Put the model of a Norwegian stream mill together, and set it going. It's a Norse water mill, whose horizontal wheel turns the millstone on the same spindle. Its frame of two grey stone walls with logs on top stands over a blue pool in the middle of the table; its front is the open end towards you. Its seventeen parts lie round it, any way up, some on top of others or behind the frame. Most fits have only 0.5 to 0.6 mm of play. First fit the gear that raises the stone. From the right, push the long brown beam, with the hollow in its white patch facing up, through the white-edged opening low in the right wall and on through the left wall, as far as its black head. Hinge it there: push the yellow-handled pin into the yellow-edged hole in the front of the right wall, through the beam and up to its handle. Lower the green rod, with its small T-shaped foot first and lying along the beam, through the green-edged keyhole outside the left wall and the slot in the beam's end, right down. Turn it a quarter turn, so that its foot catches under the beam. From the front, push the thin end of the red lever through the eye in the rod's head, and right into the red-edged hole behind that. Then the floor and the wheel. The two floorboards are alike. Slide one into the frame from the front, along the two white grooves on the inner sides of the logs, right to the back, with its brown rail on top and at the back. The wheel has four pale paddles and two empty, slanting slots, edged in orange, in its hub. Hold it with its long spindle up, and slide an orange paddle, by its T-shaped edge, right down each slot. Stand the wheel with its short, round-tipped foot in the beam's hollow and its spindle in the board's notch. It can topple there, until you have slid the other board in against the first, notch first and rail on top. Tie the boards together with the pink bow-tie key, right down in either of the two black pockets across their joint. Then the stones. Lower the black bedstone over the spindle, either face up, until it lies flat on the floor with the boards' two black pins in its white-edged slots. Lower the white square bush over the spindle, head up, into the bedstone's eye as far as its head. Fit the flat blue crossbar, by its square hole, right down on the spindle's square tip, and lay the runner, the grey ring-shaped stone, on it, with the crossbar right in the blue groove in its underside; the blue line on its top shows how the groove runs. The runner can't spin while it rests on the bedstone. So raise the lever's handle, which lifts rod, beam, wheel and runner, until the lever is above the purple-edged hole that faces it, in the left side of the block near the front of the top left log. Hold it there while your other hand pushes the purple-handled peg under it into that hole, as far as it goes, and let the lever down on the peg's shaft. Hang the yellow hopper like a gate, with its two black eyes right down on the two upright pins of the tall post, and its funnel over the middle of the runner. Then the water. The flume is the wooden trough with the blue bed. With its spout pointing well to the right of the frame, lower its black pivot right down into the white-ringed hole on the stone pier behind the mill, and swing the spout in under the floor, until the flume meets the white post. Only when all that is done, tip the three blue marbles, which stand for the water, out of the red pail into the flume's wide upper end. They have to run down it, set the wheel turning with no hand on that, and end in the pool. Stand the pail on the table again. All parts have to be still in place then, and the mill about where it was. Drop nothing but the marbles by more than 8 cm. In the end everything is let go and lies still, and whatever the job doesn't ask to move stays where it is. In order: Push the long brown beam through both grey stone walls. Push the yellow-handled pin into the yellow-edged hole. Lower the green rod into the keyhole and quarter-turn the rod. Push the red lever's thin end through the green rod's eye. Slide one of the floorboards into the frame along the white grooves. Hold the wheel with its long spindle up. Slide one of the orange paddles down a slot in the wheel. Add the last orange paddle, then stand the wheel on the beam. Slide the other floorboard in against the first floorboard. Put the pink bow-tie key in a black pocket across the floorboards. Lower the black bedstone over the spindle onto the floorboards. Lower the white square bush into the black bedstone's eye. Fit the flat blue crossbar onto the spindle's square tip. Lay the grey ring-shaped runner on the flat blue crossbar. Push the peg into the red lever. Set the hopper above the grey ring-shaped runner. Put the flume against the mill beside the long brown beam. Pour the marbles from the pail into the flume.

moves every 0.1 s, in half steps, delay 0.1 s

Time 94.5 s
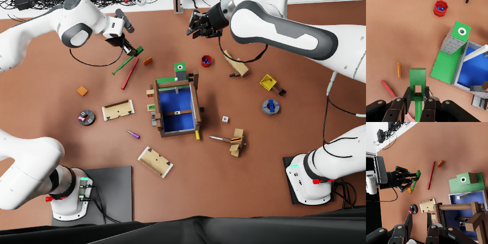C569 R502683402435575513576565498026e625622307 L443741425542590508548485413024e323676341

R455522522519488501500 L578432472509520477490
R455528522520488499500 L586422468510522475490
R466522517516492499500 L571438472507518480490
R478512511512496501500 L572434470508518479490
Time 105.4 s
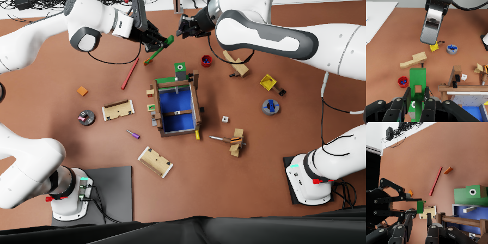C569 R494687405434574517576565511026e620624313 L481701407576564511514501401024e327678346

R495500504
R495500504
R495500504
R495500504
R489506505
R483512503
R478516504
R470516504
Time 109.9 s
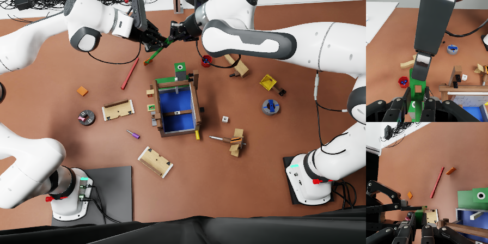C569 R485696407434574517575565511012e614627321 L481701408576564511514501401024e327679346

L501500498500502500511
L501500498500502500511
L498500499500500500505
L496500502
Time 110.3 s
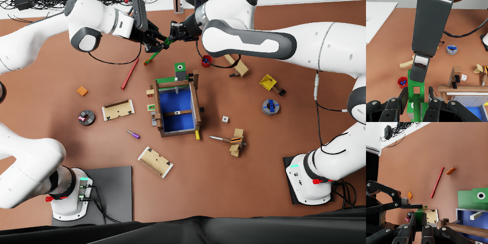C569 R485696407434574517575565511012e614627321 L482701407576564511514501401036e327679346

L494500505
L494500505
L493500503
L494500501
L496500499
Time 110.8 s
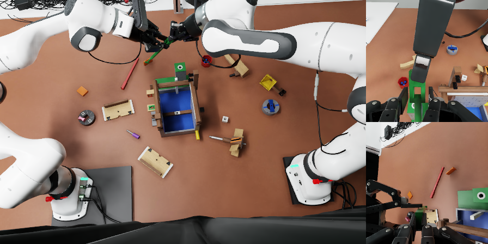C569 R484696407434574517575565511012e614627321 L482701408576564511514501401036e327679346

hold
L485490497
L475480494
L456466489
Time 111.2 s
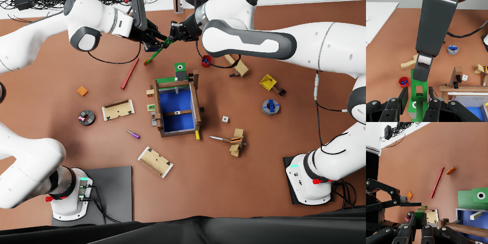C569 R485696407434574517575565511012e614627321 L481701408576564512515501401036e327679345

L442456481
L431448476
L425446471497506500500
L446464472497506500500
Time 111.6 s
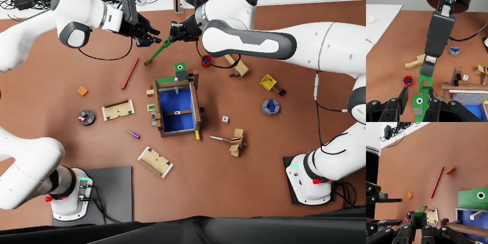C569 R485696407434574517575565511012e614627321 L473693409576564514517501401036e322679342

L470484474497508500500
L491500474497508500500
L504506473496508502500
L506506475496508502500
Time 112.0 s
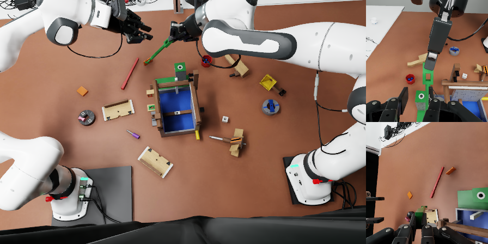C569 R485696407434574517575565511012e614627321 L467689409576563514517502401036e318679339

L503506478498508503500
L503502485499506502500
L501500491
L501498496
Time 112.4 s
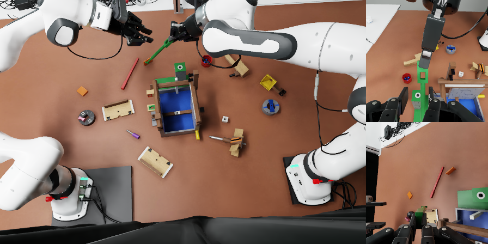C569 R485696407435574517576565511012e614627321 L468690406576564511514501401036e318679339

hold
hold
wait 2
R489502485502500494490 L488516496493498500500
R476502468501500488490 L476530493485496497500
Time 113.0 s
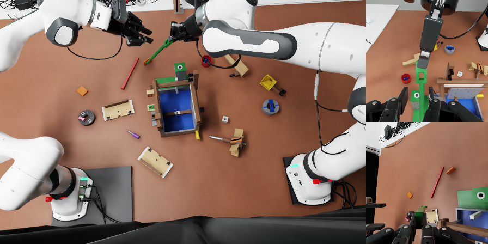C569 R485696407435574517576565511012e614627321 L468690405576564511514500401036e318680338

R458502448504500481490 L455550490476494495500
R445500439506500475490 L438566488470492494500
R453498452503502478490 L442556488473492493500
R450498457502502477490 L440556485472492495500e457526460
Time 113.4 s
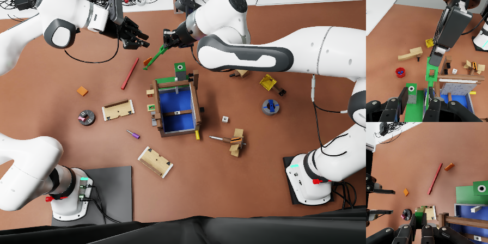C569 R479696398441578519580558513012e613627320 L462696404576564505515490402036e315683337

R446502462502502472490 L441556483469492495500e460518457
R437504461503502468490 L437564482468492497500
R447504478502502477490 L451550490477492498500
R443506477502502477490 L449552489477492498500
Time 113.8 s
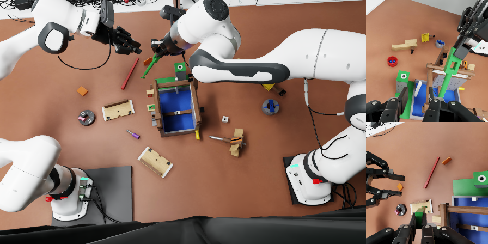C569 R472695388450584521587548514012e609628319 L454704402578563497517474405036e309687332

R444508475502504472490 L446556486474494499500e472500460
R437508465503504468490 L440564485470492498500e471498455
R443506477503504475490 L450552491477492498500
R440508475503504475490 L444558492476492503500
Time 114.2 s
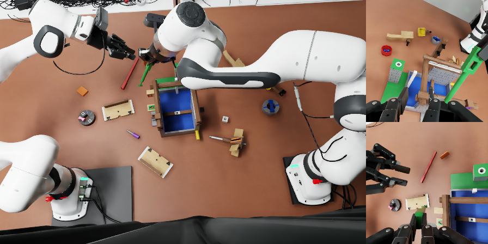C569 R466695379460589521592537515012e603631321 L447711400579560490518461410036e305690327

R441512476504504473490 L441560490473492503500
R437514465505504469490 L436568489470492504500e480488462
R445514478505504476490 L449554493476492503500e484482467
R452524478506504475490 L444560492475492504500
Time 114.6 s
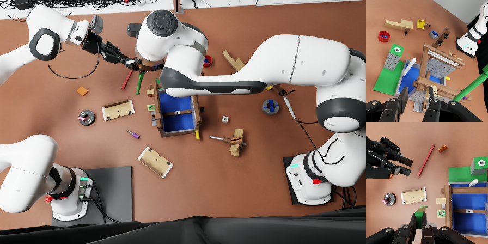C569 R459695370471593522595526516012e593637322 L440719398580558483520449416036e302691323

R461536480505506472490 L439568489473492508500
R465542473505506469490 L432576489470492508500
R482548485505506472490 L428582488467490509500e488476469
R500554500506506475490 L426584490464490509500e491474471
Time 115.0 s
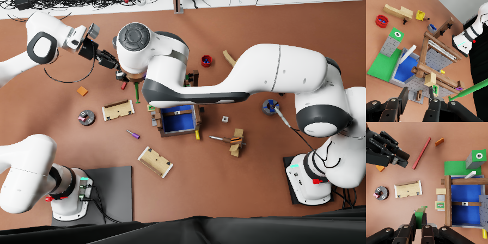C569 R454699362482596523598514517012e584644322 L433727394580555476521438425036e300692319

R517556517506506477490 L425586491465490512500
R526546528505506482490 L428590491465492515500
R531536529506506485490 L431592490464492516500
R532530527506504487490 L434592490466492517500
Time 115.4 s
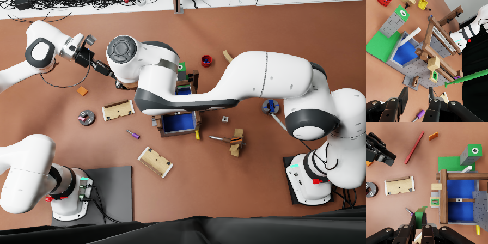C569 R455706360491597523598506516012e579649321 L425738390580551468523425438036e298694316

R534530524505504489490 L446590486466492517500
R535530523506504492490 L459584486467490519500
R536526525506504492490 L469576485470490518500e510468510
R533518526506504495490 L474566489475492519500e511466512
